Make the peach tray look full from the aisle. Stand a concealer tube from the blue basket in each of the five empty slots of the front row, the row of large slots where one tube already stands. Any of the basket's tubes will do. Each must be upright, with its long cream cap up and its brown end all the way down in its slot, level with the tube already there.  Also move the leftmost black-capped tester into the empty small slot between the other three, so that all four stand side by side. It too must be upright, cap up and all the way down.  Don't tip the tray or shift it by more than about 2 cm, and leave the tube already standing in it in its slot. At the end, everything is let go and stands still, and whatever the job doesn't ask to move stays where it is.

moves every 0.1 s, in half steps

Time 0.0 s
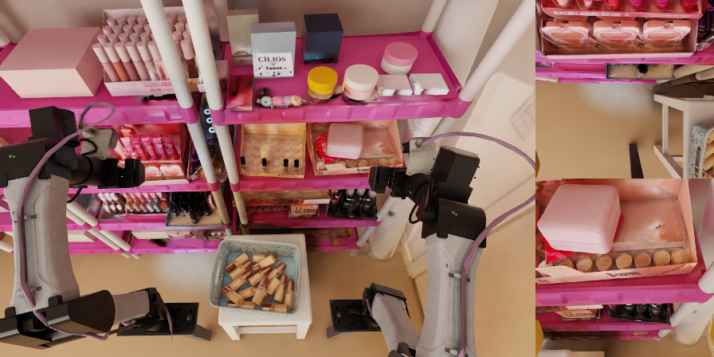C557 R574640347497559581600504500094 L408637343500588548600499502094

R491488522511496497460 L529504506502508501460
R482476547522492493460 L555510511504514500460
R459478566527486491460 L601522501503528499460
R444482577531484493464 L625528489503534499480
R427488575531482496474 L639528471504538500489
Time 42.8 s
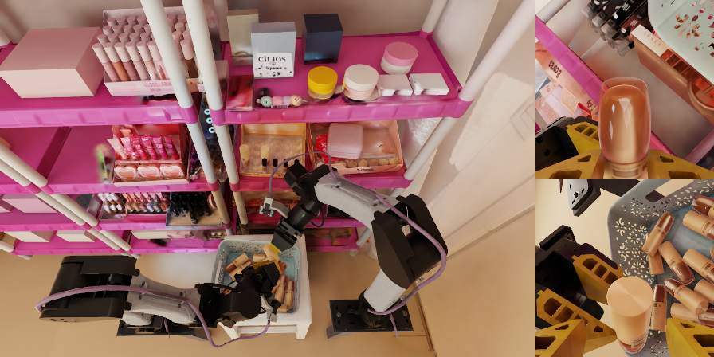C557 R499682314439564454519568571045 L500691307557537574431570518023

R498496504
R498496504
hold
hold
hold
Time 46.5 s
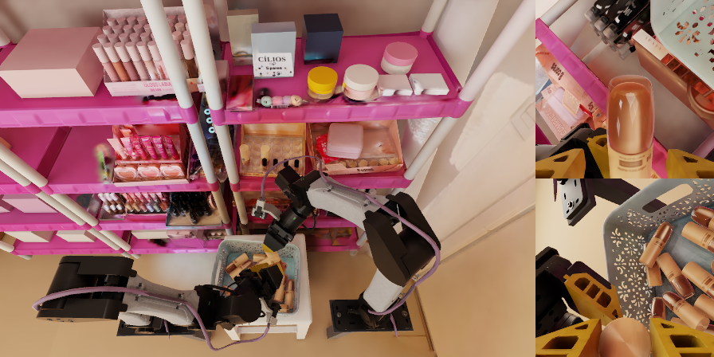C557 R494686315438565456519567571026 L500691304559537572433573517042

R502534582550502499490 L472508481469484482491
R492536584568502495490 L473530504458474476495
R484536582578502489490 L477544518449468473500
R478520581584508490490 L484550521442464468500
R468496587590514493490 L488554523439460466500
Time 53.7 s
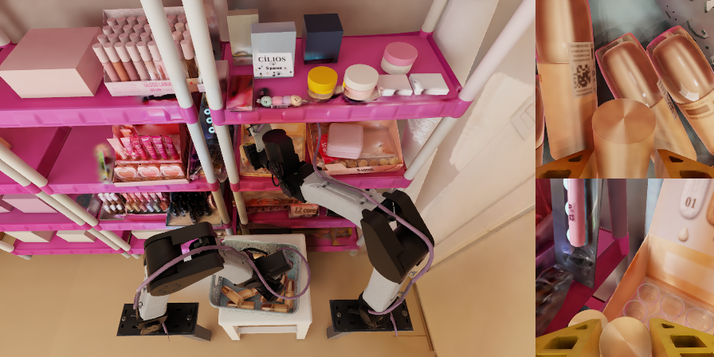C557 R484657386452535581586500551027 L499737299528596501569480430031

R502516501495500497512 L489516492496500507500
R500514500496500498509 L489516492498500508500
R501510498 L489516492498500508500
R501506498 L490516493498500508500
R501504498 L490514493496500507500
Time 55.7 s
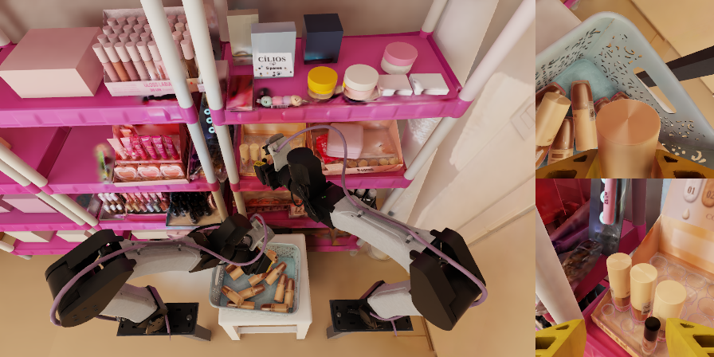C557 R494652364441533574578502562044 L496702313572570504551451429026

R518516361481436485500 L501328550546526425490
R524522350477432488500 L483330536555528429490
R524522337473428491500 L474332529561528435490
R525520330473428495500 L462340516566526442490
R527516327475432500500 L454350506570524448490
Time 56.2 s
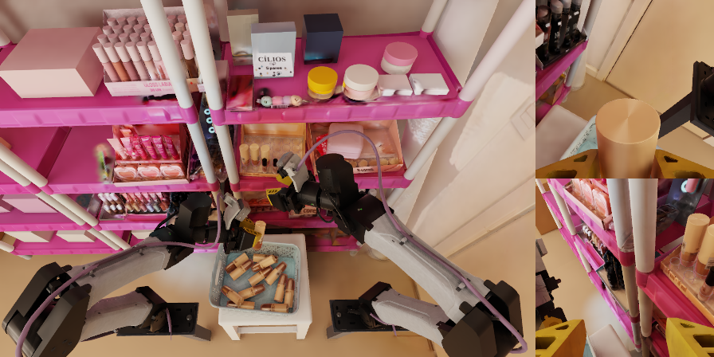C557 R500649340420541544551509585045 L490676323592536514529459413026

R514514347479440505500 L457376496561522460490
R501512368483448507500 L461398489555518468490
R485516407485462503500 L479432484540516480490
R478524434487472500500 L491456482529514488490
R482524457490480497500 L499468484521512490490
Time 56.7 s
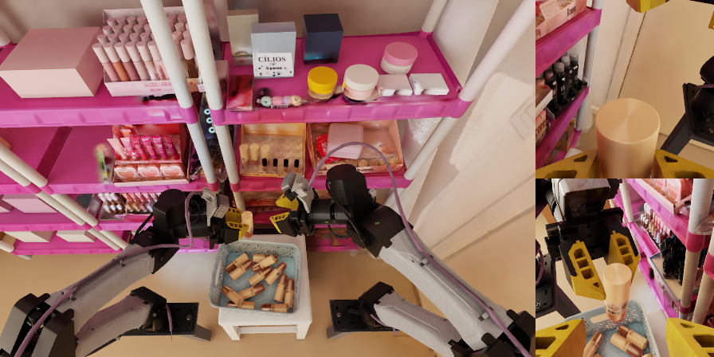C557 R499648323411540521530517594045 L484664324597520514519474405026

R488522471493488496500 L499472488517508493490
R497518480496492498500 L499474493515506492490
R499514481498494499500 L499474493515504492490
R499512481498494499500 L498478495514504494490
R499512481498494499500 L499484497511502497490
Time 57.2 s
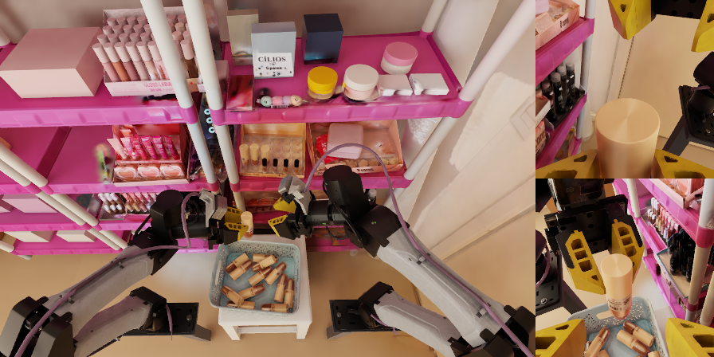C557 R499650321411542518528519594045 L484662322598517512516480403026

R499510484498494499500 L500492500
R501504489
R501502494
R500500496
hold
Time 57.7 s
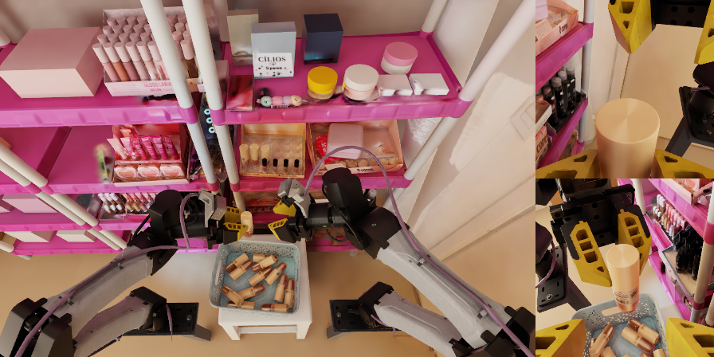C557 R499651319411542516526520595045 L484661322598516512515482403026

hold
hold
hold
R484494510507502504500
R467486519512504506500
R452494522511504506500
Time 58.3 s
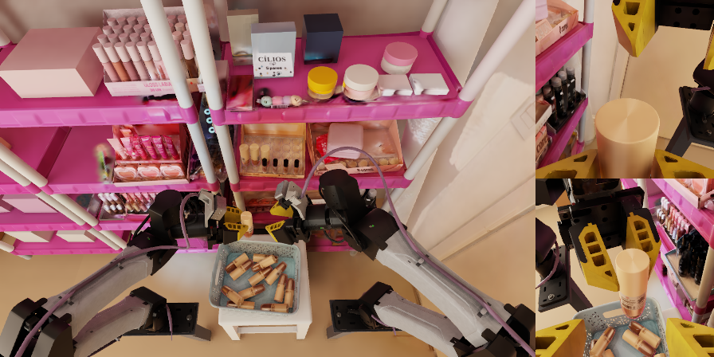C557 R496650318410541514523518596045 L484661322598516512515482403026

R445504528507506504500
R449512525502508501500
R456514520500508500500
R472506519499510502500
R484500521501510503500
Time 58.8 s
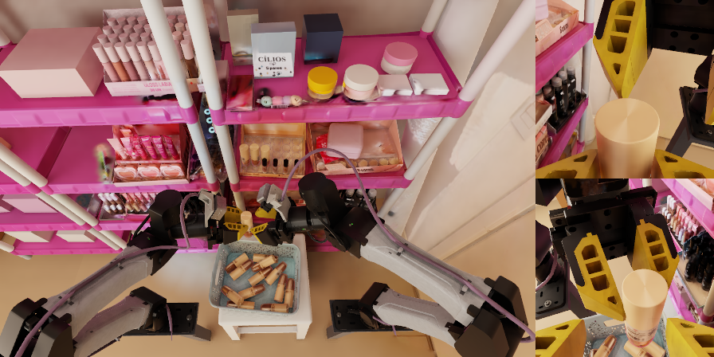C557 R488654319410542512522517596045 L484661322598516512515482403026

R493494521501510503500
R497496519501510503500
R496496516501508503500
R496498516501508503500
R497498514502506501500
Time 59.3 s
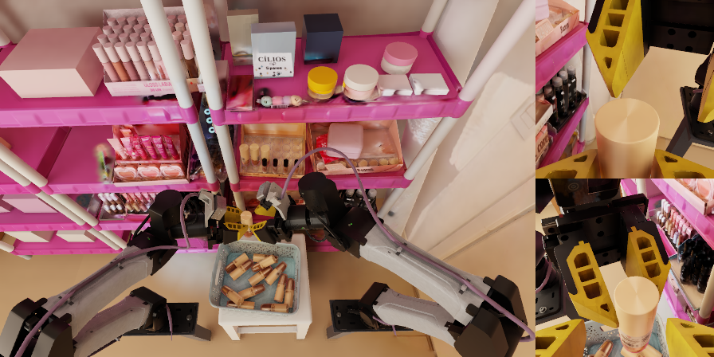C557 R487653320410541515524517595045 L484661322598516513516481403026

R497500510
R500500504
hold
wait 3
R492494503
R486492506501500503500
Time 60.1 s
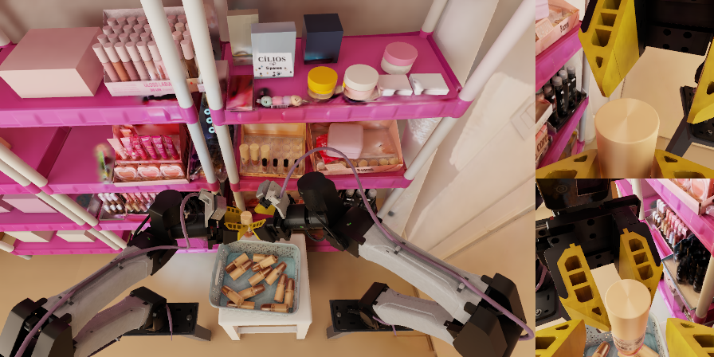C557 R487654321411542517526517595045 L484661322598516513516481403026

R475492509
R467490512
R468486513501500503500
R470480514
R478474511504500505491
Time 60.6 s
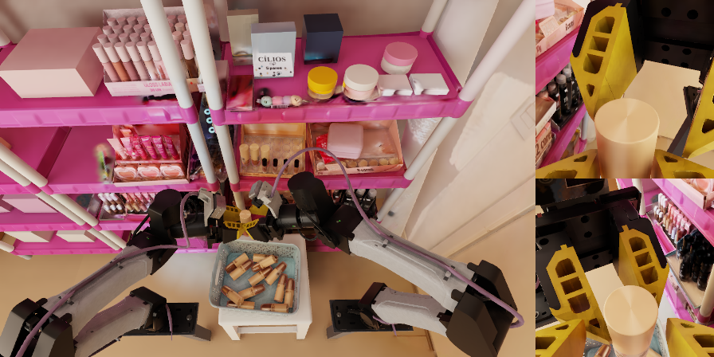C557 R483657322411544516526519595045 L483661323598517514518481403026

R483474507504500505491 L502496496
R484474505504500505494 L504494493
R486474506504500505500 L505494491501506498490
R486474506506498505500 L505494491501506498490
R486474506506498505500 L505494491501506498490
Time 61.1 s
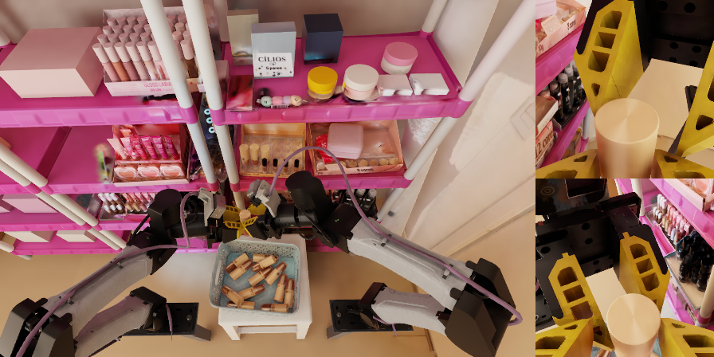C557 R482656323412544516527519594036 L483662324597517515518481404026

R489480503504498505500 L504494493
R499490502504500502477
R504496502500500500477
R504498497500498500487 L498500504
R504500497500498500488 L498500504
R504500497500498500488 L498500504
R502498496 L498500504
R502498496
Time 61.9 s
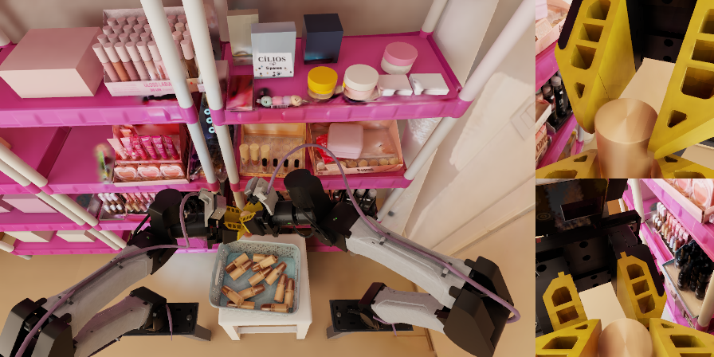C557 R481654323411542517526517595026 L484661322598516512515481403026

R502500496 L498500504500498500519
L499500502500498500519
R500500496 L499500502500498500514
hold
hold
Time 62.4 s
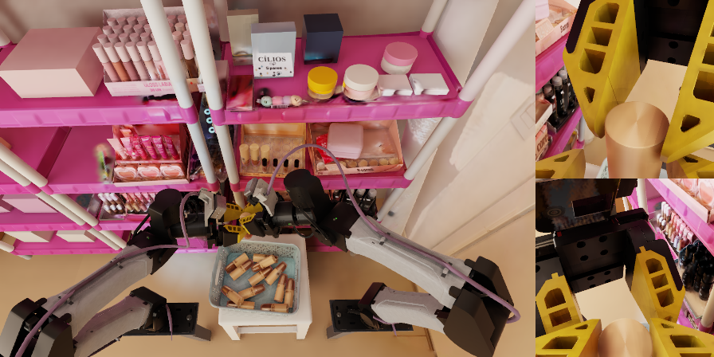C557 R480654322410542515524518595026 L484661323598516512516481403044

hold
R514492512504504502490 L484504501502498501500
R526486520509506505490 L470508502501496503500
R542476540523516508490 L477532509500490509491
R549472553533524510490 L493562510496488516491
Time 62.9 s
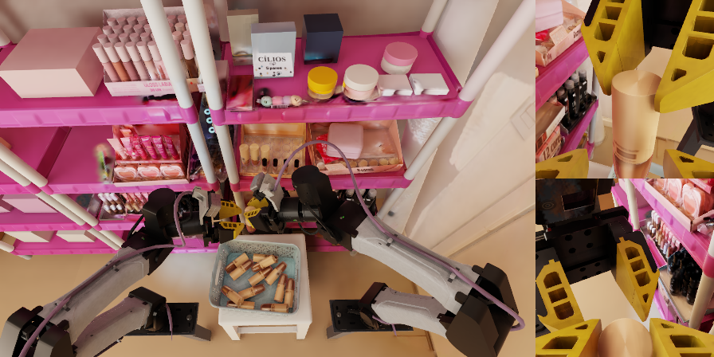C557 R484650326410538521528513595026 L481660325597516518520484403038

R554478562542534511490 L520616501489486530495
R557484572547544509490 L535660498483482541500
R564480576552554509490 L534684486486480549500
R572470578554558510490 L523684485495474554500
R586460574554562513490 L500682473503474563500
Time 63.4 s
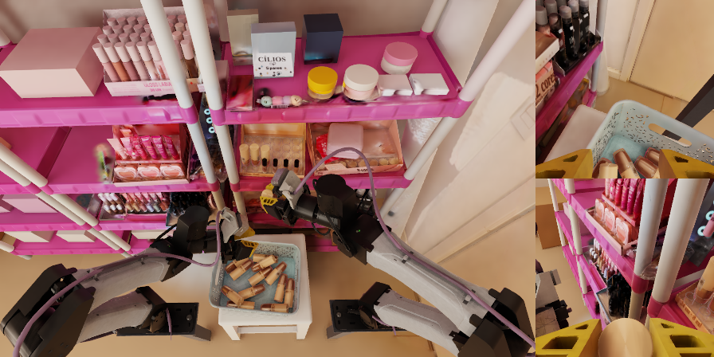C557 R495646336417523551550489586026 L489689320588544520530481407035

R594454571553566514490 L483682464507476569500
R602448560552568518490 L468658470517480572500
R607444551551566520490 L460636477524484571500
R594450553544560520490 L469586495529490558500
R578458559538554518490 L477556506526492550500
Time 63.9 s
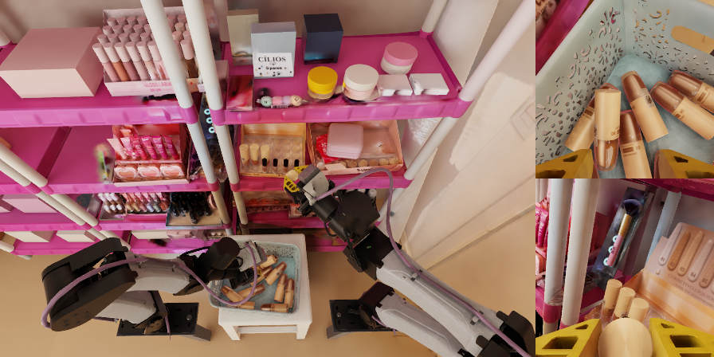C557 R511637345439497579577474558026 L488714311564572528538503407035

R543484581521538511490 L482530513519494533500
R515508600510528503490 L483520511511494522500
R509520608502518501490 L476522503504496518500
R506510605501512503490 L475526496501498516500
R515496589502506505490 L480524492497502514500
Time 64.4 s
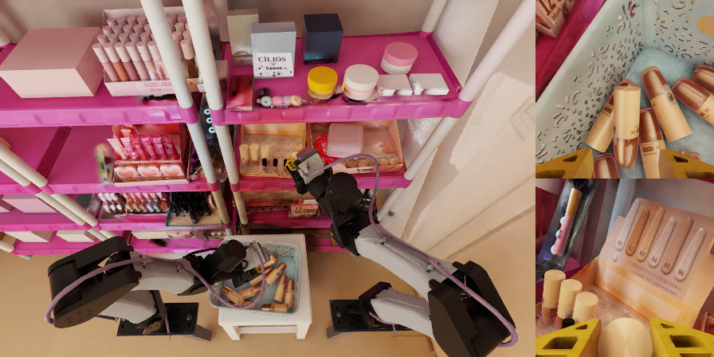C557 R514645363451500587584472547026 L488714314558574535541512409035

R511490578501502507490 L484522492498502512500
R507506565491500509490 L486520493497502510500
R503528556482500509490 L489514494499502506500
R503542547472500510490 L493508496
R503552542462500507490 L496504498
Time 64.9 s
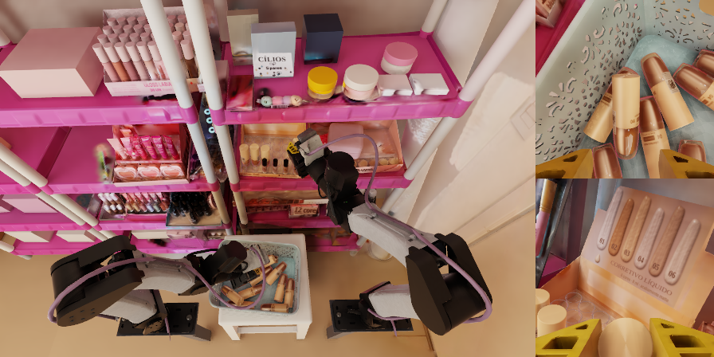C557 R515646376452503588585475547026 L486716313554576535539513409035

R507552538458502507490 L496504498
R508550531456502506490 L496504498
R509548523459504506490 L496504498
R509548518463504506490 L496502498
R508542511471504503490
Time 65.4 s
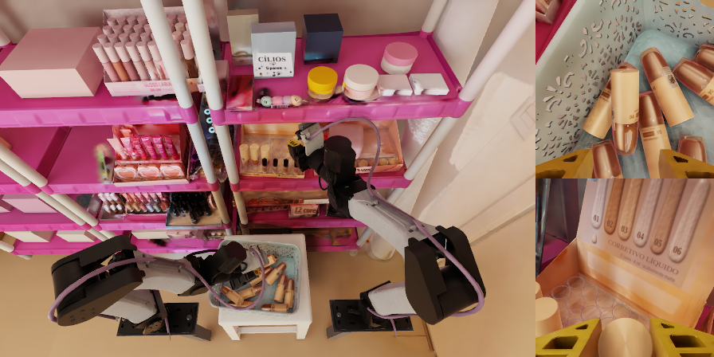C557 R516649382452519586585487551026 L485717312554577534539514409035

R507536508480504503490
R506528505487504502490 L504496502
R505522507492504503490 L504496502
R504518509494504503490 L504496502
R504516509494504503490 L504498502
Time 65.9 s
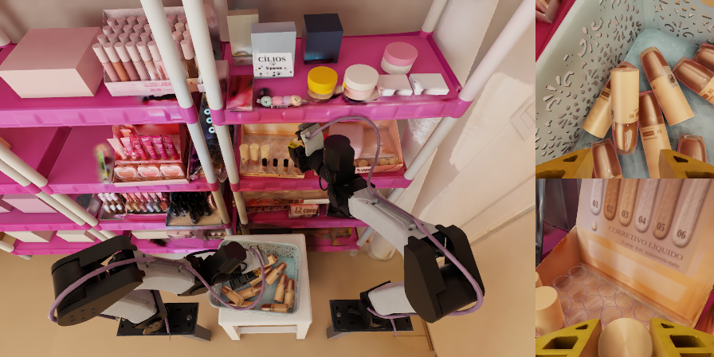C557 R516653382452525584585491551026 L485717312554577534539513409035

R505514507495504502490 L504498500
R504506505 L503498499
R503500504
R503498504
R503498504
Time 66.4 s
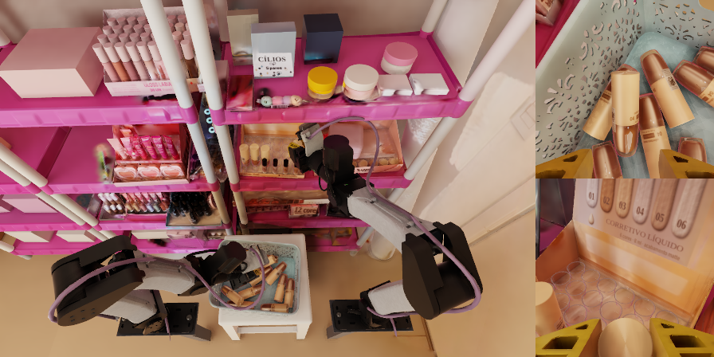C557 R516654383453526584586493551026 L485717313554577534539514409035

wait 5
R501504498497500501490 L508516506494498511500
R501510498493500501490 L515532515492496520500
R502514496488500501490 L533546528493494521500
R502516496485498499490 L542550536496494516500
R502516496485498499490 L525554529498494512500
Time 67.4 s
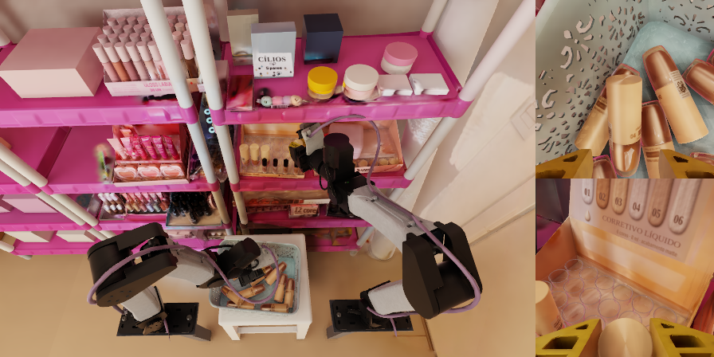C557 R517654383453529584586495550026 L490725316545584531538514409035

R502516496487498500490 L512552524498494508500
R498516495488498501490 L505542521501494503500
R497516494491498500490 L508536520
R497510494495498502490 L510528521503496499500
R496506495 L510526521
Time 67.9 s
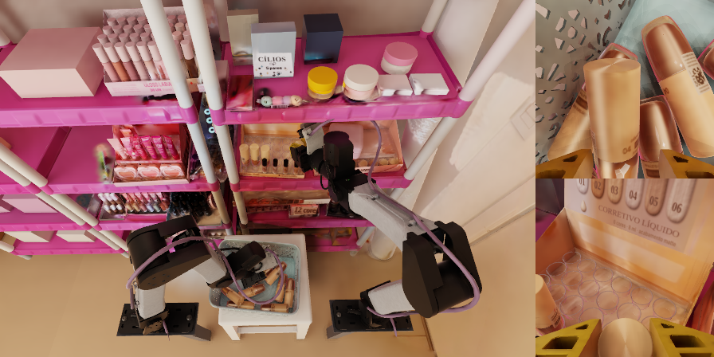C557 R518656383454533582587497550026 L490735316541586530538514408035

R496508495495498502490 L507520522503496499495
R495514497495498502490 L504518518502496501495
R496516500493498501490 L497518514
R496518503495498502490 L493518510497498505500
R497518501 L485518503496498507500
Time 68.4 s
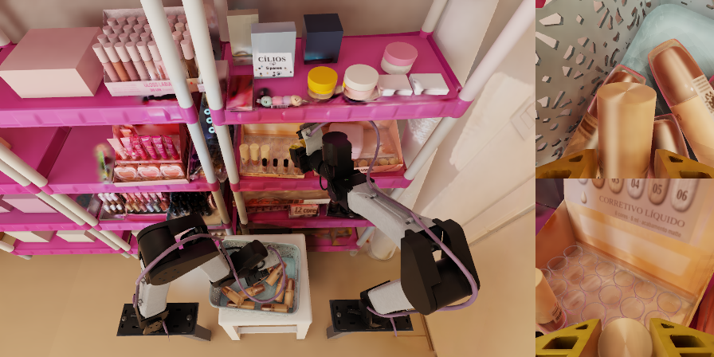C557 R517658383453536581586499550026 L492736318544584532539514409031

R499516502497498501490 L484518501495498509500
R500516500 L485518499495498509482
R501520498497500501490 L485518499495498509482
R499516497 L485516499495498509488
R500512496 L485514499495498509488
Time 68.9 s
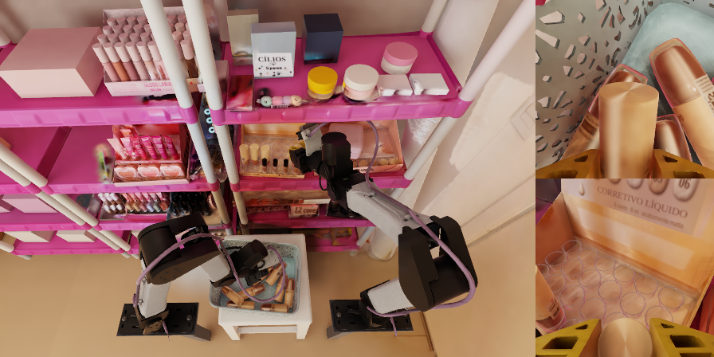C557 R517660383453537580586500550026 L492736318543584532539514409026

R500510496 L484502492495500509488
R500510496 L482490486494500508490
R500510496500498500514 L478458473491498500490
R500510496500498500512 L476428463489498490490
R499502497502498501509 L476396460491498470490
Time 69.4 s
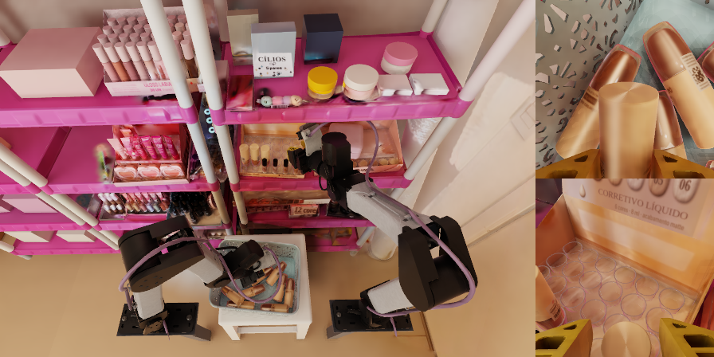C557 R517660383453536580586500551037 L488730315544585530540511409026

R501496498504500502500 L482382461489496456490
R501488498505500503500 L493374483489498447490
R502482496507500504500 L504366509489498443490
R502482496507500504500 L510356532495500441490
R503480495507500504500 L506350537498506443490
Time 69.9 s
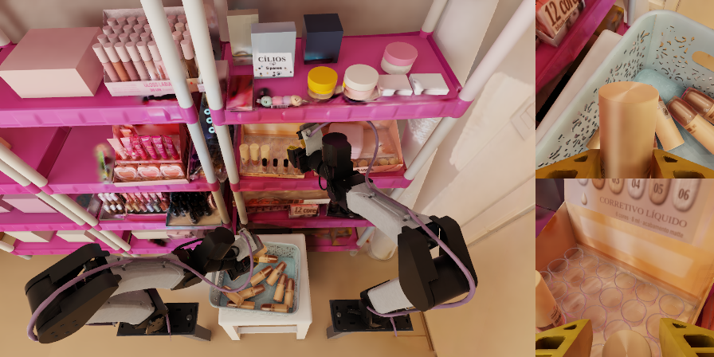C557 R517659384452533581586500551037 L486705318568566531546495411026

R508480484505500503500 L495346531506512445490
R514482473505498503500 L491338527514516447490
R529480449504500505500 L483328516524520449490
R539478434507500504500 L475322505530522450490
R532474417504500505500 L464324490538522457490
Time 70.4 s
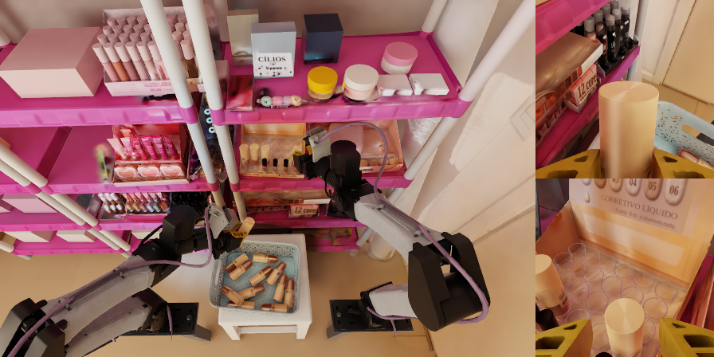C557 R521657377452531582587500550037 L479677326584539537544491410026

R520476409 L455330479543520461490
R480480404500492504509 L460354468543518470490
R448492401495488502509 L465376464539516477490
R412500396490482502505 L485420468525516486490
R406506395488484501500 L497450476515514492490
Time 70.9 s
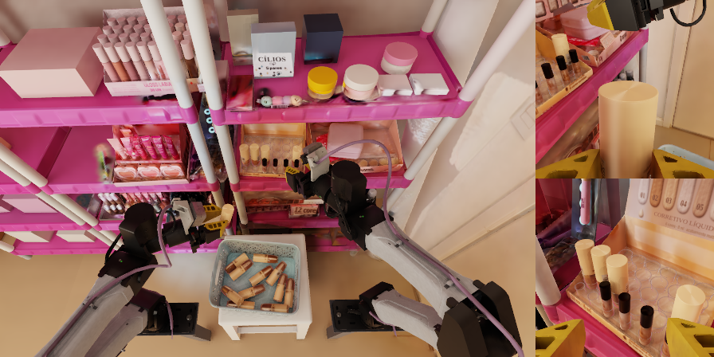C557 R514650360444524579582501558045 L471656324590517540540503409026

R418506390488486501500 L505466482512512495490
R428504386490488502500 L504472488511508497490
R444500383492490503500 L502470492511506497490
R450498379491490504500 L501470494511504497490
R464498375491488504500 L501472494511504497490
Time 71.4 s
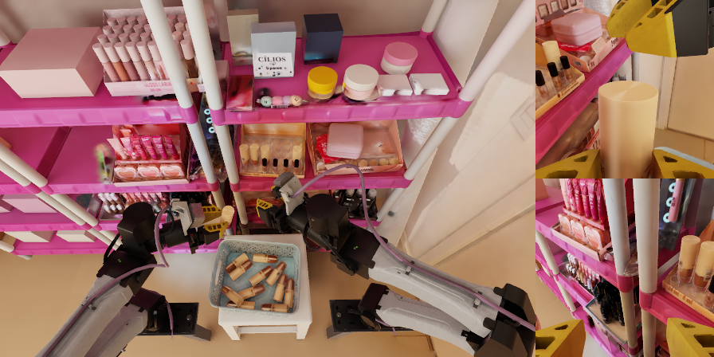C557 R494646334429523567569507572045 L472655323592515537536504407026

R470496372491486504500 L500480496508502497490
R478494391494488503500 L499488497
R480492413495490504500 L500492500
R485502463 L500494500
R489504494496506495500
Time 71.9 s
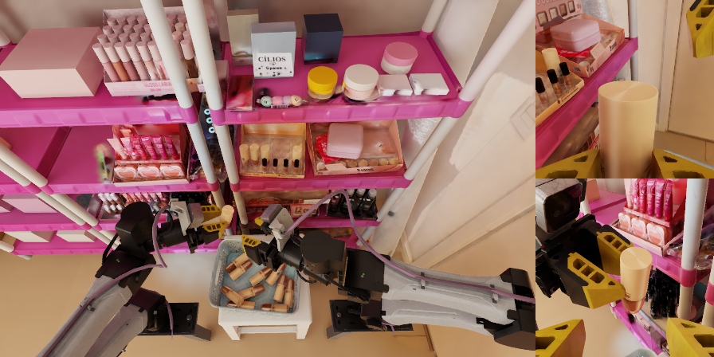C557 R486643310418520554557513582045 L472653322592514536535506407026

R494504511497508496500
R498496508499506497500
R504484505
R505478503
R505478503
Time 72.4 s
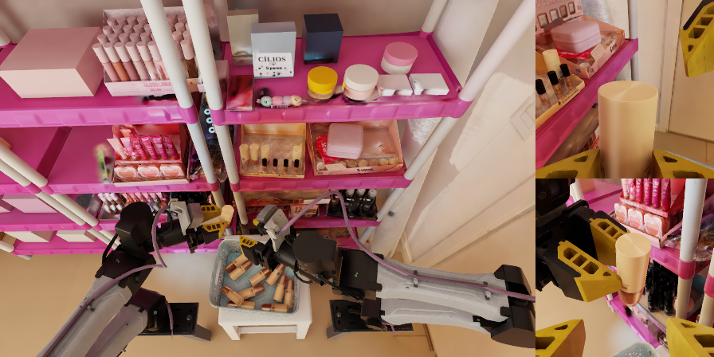C557 R485646311420524555558512580045 L472652322592513536535506407026

R505480503
R505484503
R504492500
R504498500
hold
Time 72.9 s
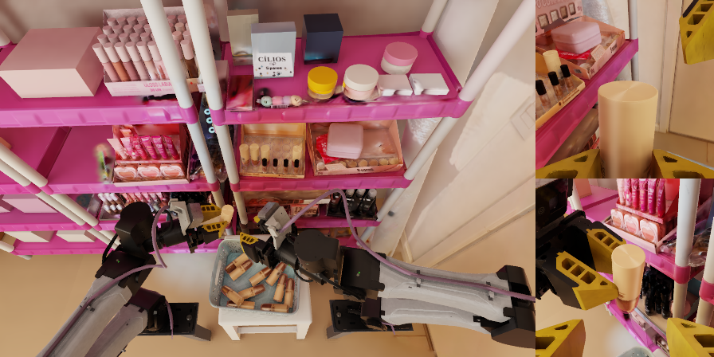C557 R485644312421523556560512579045 L472652322592513536535506407026

hold
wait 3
R486484506502498510500
R470470514503498520500
R457476527503498520500
R449486537501498516500
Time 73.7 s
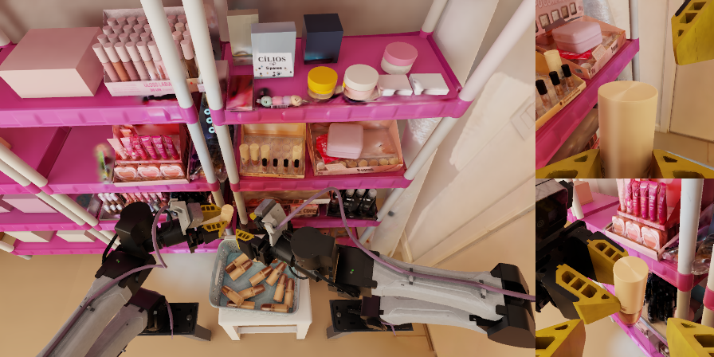C557 R482643315420520557560514579045 L472652322592513536536506407026

R455498535499498511500
R460502529498498508500
R474498516500496509500
R483492507501496507500
R490488502501496507500
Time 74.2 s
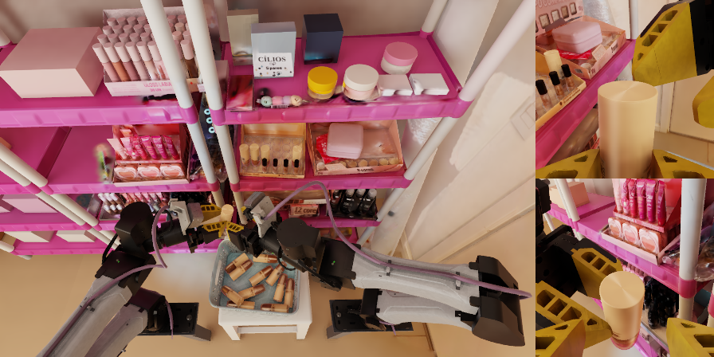C557 R477645319421520557560515578045 L472652322592513536536506407026

R493490501501498507500
R492492503502498505500
R494494503
R495498502
hold
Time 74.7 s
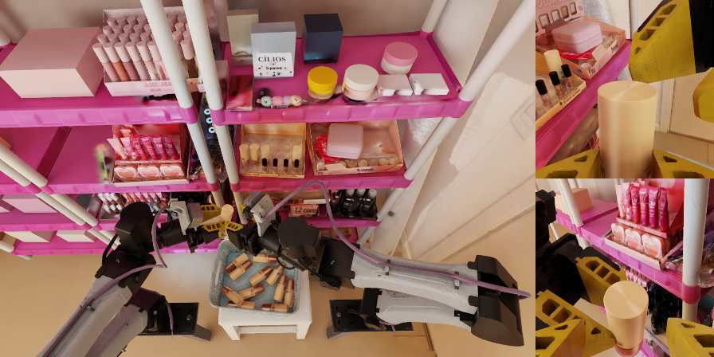C557 R476643319420517557559517579045 L472652322592513536536506407026

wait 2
R500504500
R502504501
R502504501
R502504501
R500504500
R500504500
R500504500
R494500503
R489498508500498500500
R481494515
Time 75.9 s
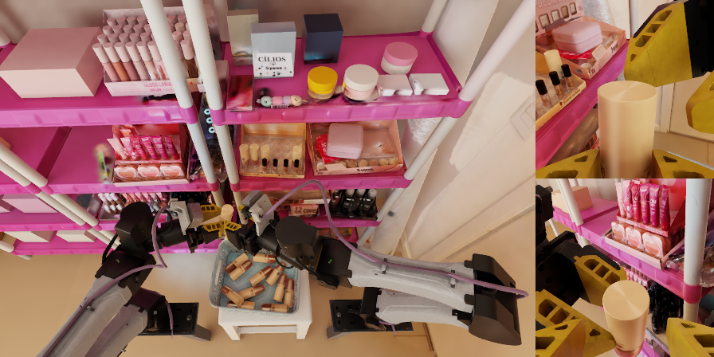C557 R475645320420519557559516579045 L472652322592513536536506407026

R476484519
R476476517
R477476513502500505500
R485478508502500505490
R491482504503500504490
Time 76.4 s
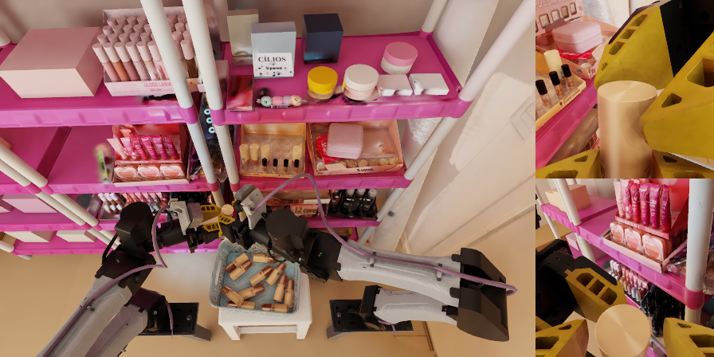C557 R472644323420519556559517579039 L472652322592513536536506407026

R496484503503500504494
R497484501
R497484501
R497484501
R497486501503500504477
R497490501501500503477
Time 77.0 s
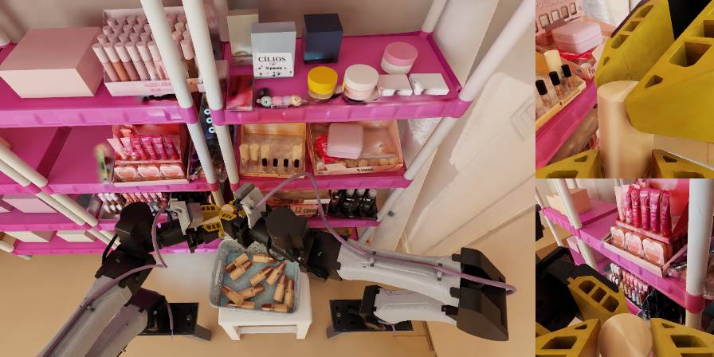C557 R471643323420518557559517579027 L472652322592513536536507407026

R500494500501500503487
R500494500501500503487
R500496500502500501487
R500496500
R500496500
R500496500 L500502500500500500519
R500496500 L500500500500500500519
L500500500500500500514
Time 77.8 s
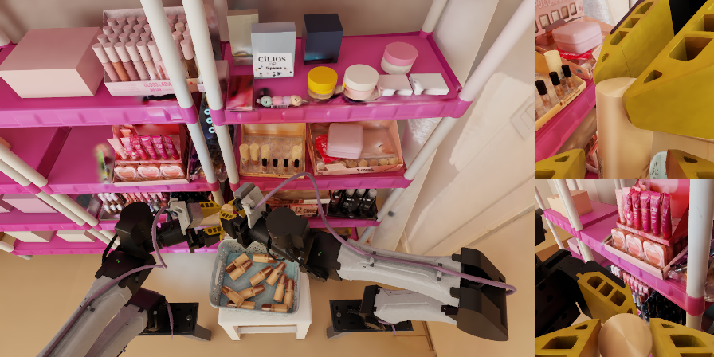C557 R471642323419517557559517579026 L472652322592513536536507407043

hold
hold
hold
R512496506502500501490 L486504497497500501500
R524490515507500504490 L472506492493498501500
R553486537519510503490 L478522500480496503492
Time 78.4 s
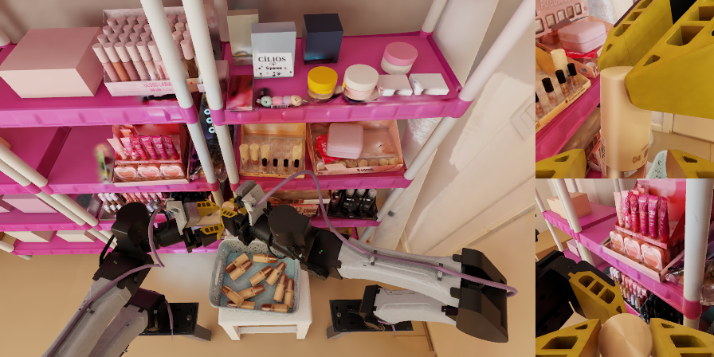C557 R472642325419516557559516579026 L470652323592513538537506408043

R577482551530516502490 L491540504469496507492
R604490565542528493490 L526574511452498514495
R613492573550536486490 L548600520440496520500
R621492567552542482490 L565620514438492529500
R625488563553546480490 L563624513441486535500
